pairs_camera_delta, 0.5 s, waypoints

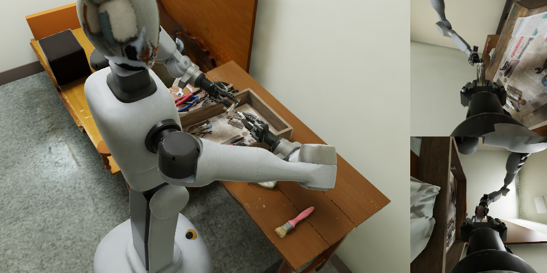R 154 -74 1323, -67 -60 44, 4 -63 -78, 38. L 124 -134 1380, 80 57 -16, -29 61 73, 32. Camera 1130, 0 -65 -76

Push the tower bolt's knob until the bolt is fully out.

R: position x=-11 y=+29 z=+15 rotation rx=-16.6 ry=+12.3 rz=-3.1 grip=-38 | L: position x=-30 y=+15 z=+19 rotation rx=+5.2 ry=-40.2 rz=+8.7 grip=-32
